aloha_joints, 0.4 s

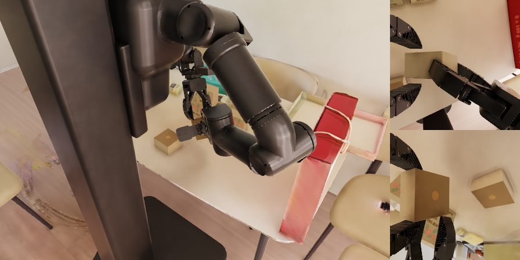R joints 18 -54 51 -125 85 15 22, 243 -66 143, 56 51 -65, 31 60 74, 86. L joints -60 36 -94 -112 25 48 -44, 261 -7 154, -29 -39 -88, -94 29 17, 69. Camera -519 -587 905, 61 47 -65, 61 -79 0
[-1.050, 0.628, -1.635, -1.962, 0.439, 0.833, -0.760, 0.65, 0.310, -0.935, 0.889, -2.186, 1.475, 0.267, 0.390, 0.82]

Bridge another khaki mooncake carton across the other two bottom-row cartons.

[-1.031, 0.601, -1.646, -1.931, 0.430, 0.828, -0.747, 0.59, 0.310, -0.935, 0.889, -2.186, 1.475, 0.267, 0.390, 0.79]
